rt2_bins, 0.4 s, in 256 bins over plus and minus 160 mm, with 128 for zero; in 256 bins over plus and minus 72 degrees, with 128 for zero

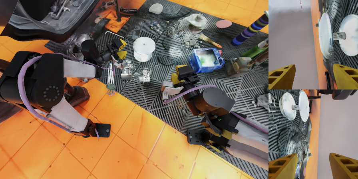R 284 -99 195, 93 33 -17, 16 6 99, 49. L 445 154 150, 56 -83 -7, -2 7 -100, 59. Camera 75 64 554, 31 5 -95, 6 -100 -3

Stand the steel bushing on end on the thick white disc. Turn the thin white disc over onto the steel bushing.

1 128 128 128 128 128 128 119 128 128 128 128 128 128 94
